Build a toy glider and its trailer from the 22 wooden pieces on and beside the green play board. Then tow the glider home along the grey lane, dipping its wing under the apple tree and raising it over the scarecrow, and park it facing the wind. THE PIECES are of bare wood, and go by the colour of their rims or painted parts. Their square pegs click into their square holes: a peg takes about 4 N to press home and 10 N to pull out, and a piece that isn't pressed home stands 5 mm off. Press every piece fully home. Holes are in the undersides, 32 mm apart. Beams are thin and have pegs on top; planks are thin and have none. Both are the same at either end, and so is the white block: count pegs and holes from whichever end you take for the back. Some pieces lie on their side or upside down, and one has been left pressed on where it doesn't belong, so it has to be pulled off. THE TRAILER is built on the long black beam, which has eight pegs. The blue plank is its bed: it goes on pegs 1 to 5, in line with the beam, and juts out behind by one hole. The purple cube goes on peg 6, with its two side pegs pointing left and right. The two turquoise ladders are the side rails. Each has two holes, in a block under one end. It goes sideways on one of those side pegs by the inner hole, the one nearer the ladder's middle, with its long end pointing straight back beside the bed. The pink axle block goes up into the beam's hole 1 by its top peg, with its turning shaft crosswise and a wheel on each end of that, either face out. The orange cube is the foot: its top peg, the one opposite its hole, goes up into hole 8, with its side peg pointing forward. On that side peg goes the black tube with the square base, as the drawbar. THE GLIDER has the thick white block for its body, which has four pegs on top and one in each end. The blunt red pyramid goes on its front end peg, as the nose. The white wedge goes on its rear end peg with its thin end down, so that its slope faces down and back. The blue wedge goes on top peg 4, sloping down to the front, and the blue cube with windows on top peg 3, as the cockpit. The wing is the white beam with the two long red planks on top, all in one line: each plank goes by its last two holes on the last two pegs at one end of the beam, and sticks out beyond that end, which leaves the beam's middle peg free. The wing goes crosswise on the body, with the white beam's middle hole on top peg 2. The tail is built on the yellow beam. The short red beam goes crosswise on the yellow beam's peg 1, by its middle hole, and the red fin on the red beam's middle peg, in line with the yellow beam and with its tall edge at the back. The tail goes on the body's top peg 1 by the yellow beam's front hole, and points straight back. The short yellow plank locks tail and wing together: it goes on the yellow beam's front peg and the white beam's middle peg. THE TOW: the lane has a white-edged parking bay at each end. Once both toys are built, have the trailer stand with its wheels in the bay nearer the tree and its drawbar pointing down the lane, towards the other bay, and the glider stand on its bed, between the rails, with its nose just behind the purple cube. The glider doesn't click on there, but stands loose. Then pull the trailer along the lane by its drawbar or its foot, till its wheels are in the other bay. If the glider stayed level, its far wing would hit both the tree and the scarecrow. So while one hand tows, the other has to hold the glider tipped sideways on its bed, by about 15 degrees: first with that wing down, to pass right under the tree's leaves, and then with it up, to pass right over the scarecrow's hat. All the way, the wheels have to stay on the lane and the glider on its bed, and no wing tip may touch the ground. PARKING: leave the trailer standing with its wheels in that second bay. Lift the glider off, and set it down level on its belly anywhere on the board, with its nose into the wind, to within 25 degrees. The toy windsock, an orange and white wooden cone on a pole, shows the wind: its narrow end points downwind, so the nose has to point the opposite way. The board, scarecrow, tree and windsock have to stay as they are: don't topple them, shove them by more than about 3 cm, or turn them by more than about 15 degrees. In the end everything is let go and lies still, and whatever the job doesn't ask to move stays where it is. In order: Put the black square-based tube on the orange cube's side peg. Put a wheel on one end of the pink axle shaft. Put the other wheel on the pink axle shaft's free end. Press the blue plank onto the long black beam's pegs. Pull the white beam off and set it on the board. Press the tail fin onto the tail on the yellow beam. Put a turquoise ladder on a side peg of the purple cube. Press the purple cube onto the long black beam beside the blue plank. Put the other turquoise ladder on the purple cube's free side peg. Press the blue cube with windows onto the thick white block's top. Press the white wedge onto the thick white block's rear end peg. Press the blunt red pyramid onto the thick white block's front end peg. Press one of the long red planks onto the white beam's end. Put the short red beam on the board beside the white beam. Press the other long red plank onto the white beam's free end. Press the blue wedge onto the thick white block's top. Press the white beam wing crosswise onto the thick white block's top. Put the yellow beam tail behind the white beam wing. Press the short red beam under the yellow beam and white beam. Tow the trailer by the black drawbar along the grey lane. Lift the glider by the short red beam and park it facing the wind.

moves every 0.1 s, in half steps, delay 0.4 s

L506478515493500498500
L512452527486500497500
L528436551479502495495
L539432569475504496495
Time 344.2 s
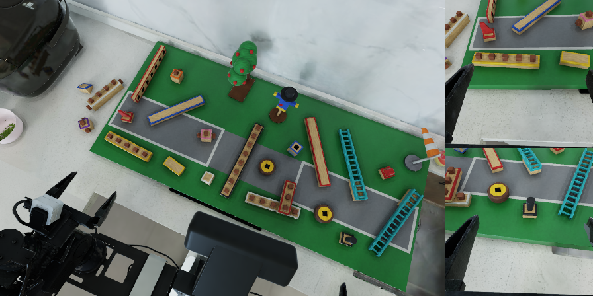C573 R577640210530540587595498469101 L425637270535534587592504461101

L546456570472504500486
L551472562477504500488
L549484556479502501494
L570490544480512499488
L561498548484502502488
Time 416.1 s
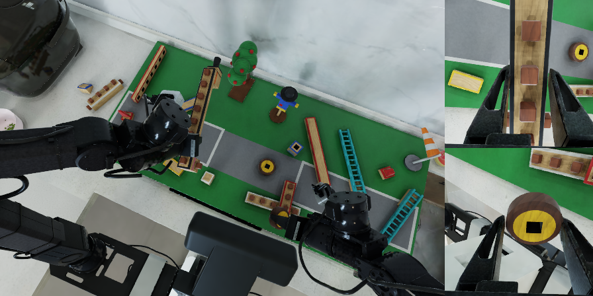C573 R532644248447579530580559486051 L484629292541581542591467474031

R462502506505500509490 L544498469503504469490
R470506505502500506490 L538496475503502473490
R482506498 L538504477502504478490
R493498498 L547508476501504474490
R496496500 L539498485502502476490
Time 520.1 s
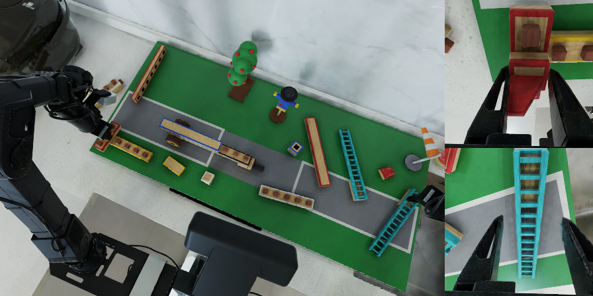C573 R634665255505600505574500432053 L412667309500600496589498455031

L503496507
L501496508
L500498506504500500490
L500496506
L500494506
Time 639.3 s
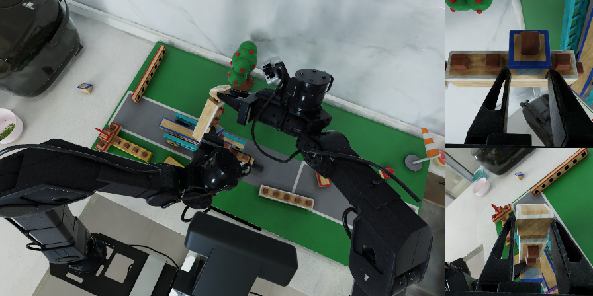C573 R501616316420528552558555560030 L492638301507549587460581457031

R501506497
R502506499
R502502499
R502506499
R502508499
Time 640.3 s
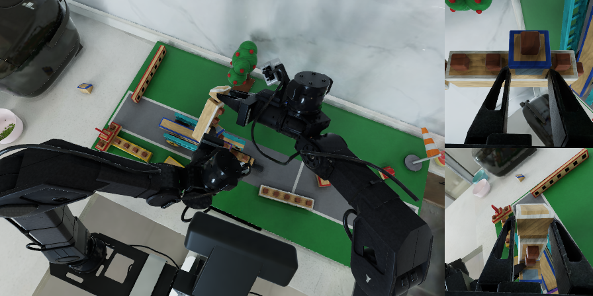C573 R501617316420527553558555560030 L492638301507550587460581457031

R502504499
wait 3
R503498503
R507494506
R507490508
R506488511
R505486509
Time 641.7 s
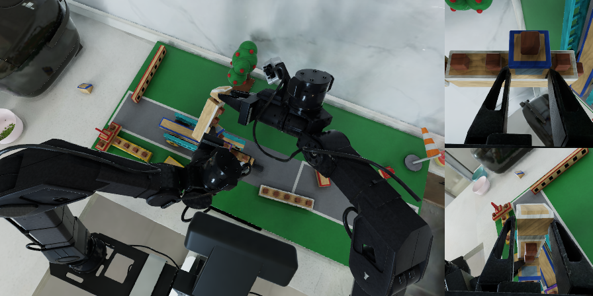C573 R502617316420529552558555559030 L492637301507549587460581457031

R502490506
R501494504
R503494503
R503496501
hold
hold
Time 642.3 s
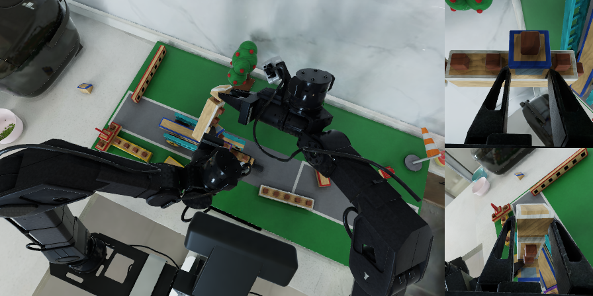C573 R502616316420528552558555560030 L492637301507549587460581457031

hold
R497502497499500503490
R495504493498502505490
R495508491
R496510491
R498506494
R499504496
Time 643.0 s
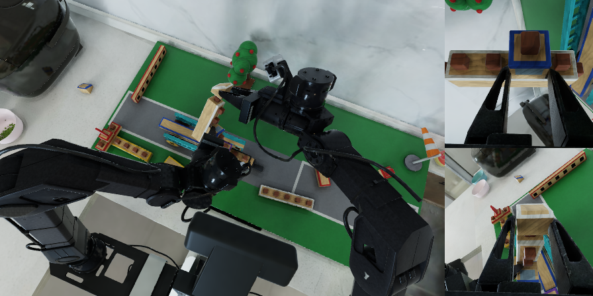C573 R502616316420527553558555560030 L492637301507549587460581457031

R499502496
R499502496
R499502496
R497502497
R497502497
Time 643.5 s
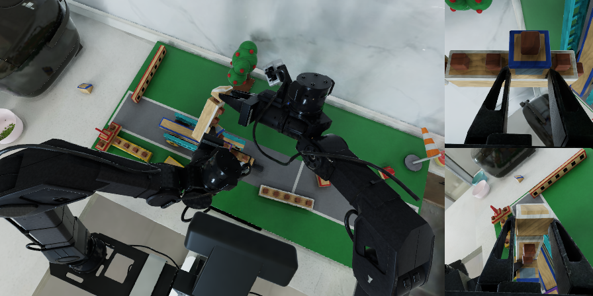C573 R502617316420527554558555560030 L492637301507549587460581457031

hold
R501494504
R505484507
R503482507
R497488503502498499490
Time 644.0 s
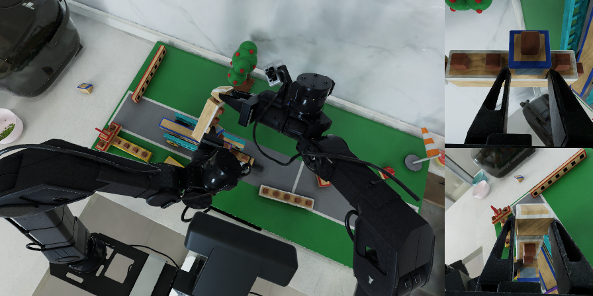C573 R502617316420527554558556559030 L492638301507549587460581457031

R494500500
R496506500
R495510498
R494510496
R494510496
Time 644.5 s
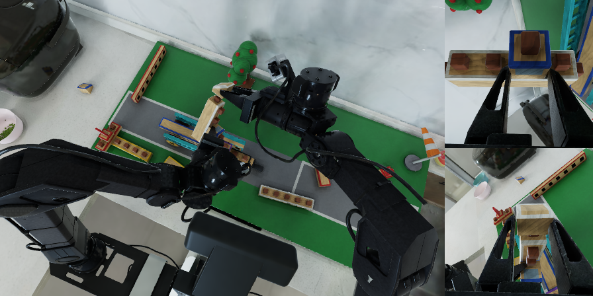C573 R503614316420527553558556559030 L492638301507549587460581457031

R495508498
R497504497
R497504497
R497502497
hold
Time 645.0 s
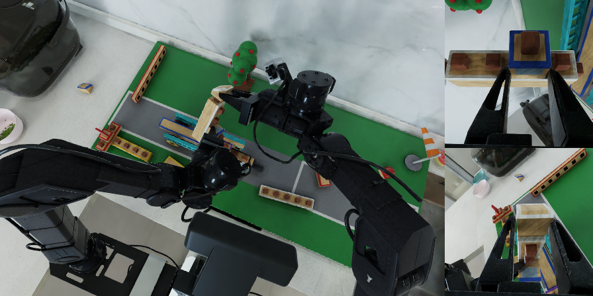C573 R502617316420528553558556559030 L492638301507549587460581457031

hold
hold
hold
hold
hold
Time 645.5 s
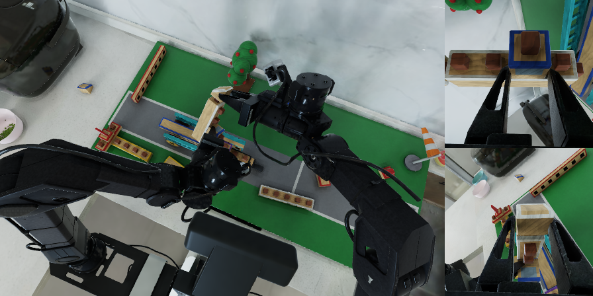C573 R502617316420527553558556559030 L492638301507549587460581457031

hold
R497510497497500499490 L501496502
R493518494 L501492504501498497490
R491522493496500500490 L500490504
R491524493493498498490 L500488504502498495490
R490526491493498498490 L500488504502498495490
R489532489491498499490 L500486504502498495490
R489532489491496499490 L500486504
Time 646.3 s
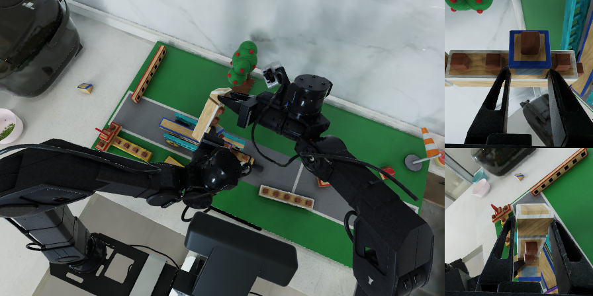C573 R501618315420527554559555559030 L492637301507549587460581457031

R489536489489496498490 L501486504502498495490
R489540487489496498490 L502484506504498494490
R489538487489496498490 L502484506502498495490
R489536489488498496490 L500486504502496493490
R490536491488498496490 L501486504502496493490
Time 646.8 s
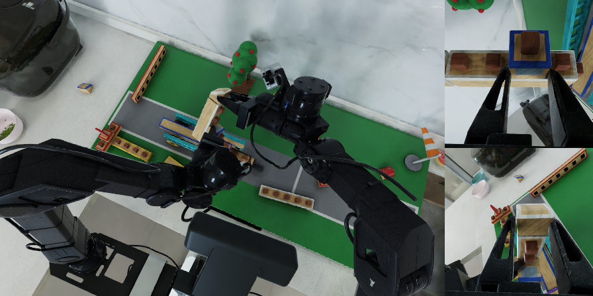C573 R501618315420526554559555560030 L492637301508549587461581457031

R489534489489496498490 L502484506502496493490
R490534491489496498490 L502484506504498492490
R490534491490496497490 L502484506504498492490
R490534491490496497490 L502486506502498493490
R490534491490496497490 L502486506502498495490
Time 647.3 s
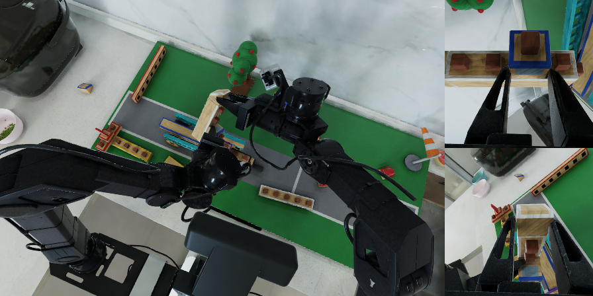C573 R501619315420527554558555559030 L492637301507549587460581457031

R493532492490498497490 L502488506
R493532492490498497490 L501488504502498495490
R492532490490496497490 L501488504
R490534491490496497490 L499492503
R490536491489496498490 L501492502
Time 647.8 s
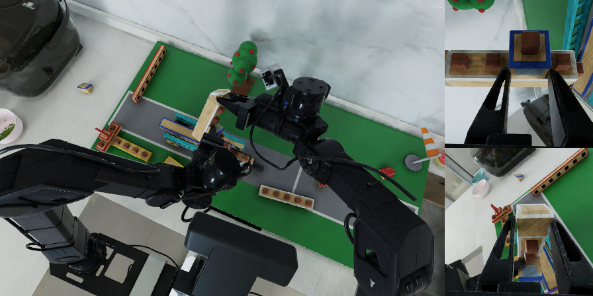C573 R501618315420527554559555559030 L492637301508549587460582458031

R491536488489496498490 L501494502
R491538488488496496490
R491540488488496496490
R500500500500500500490 L500500500
hold
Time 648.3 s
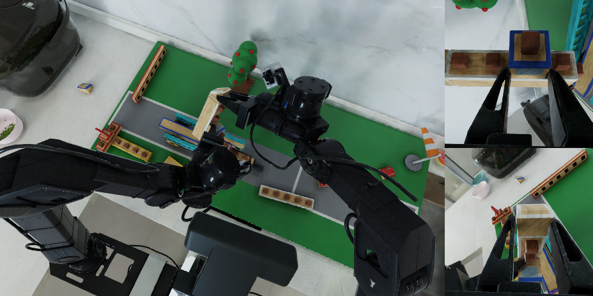C573 R501617315420526554558555560030 L492636302508548587462582458031

R499506498
R499512498 L499506498
R499514498 L499508498
R499514498 L499508498
R497516497 L500504500
R497516497 L502502499500500500490
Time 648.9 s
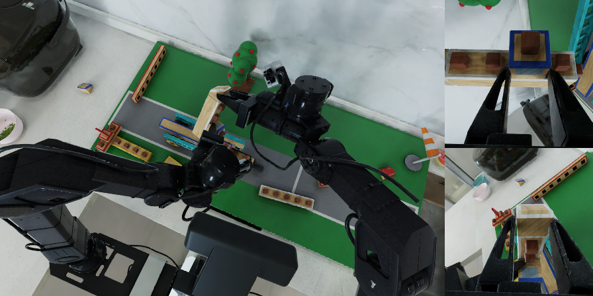C573 R501616315420525555558554561032 L493634302508547588464583459031

R497514497496498500520
R497514497496498500520
R497514499496500500515
R509478512507504502500 L497522493496506512490
R514460514514506503500 L499522492498506511490
R511462513512504504500 L500518494499504509490
R509474507507504502500 L500514496
R533484492504502499500 L501508497
R555486477500502496500
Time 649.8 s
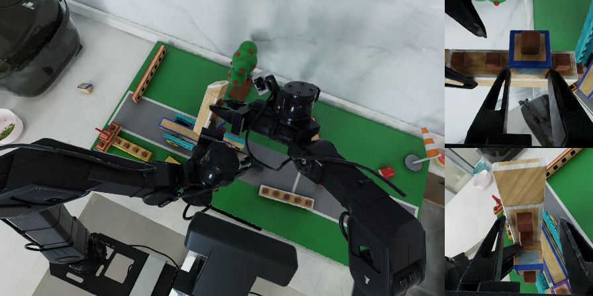C573 R498622313419529551557557559049 L493632303508546589467585459031

R574498474498504490500
R572508475495502487500
R570522476491502486500
R546516485493502492500
R546514485495500491500 L501498502495498493490
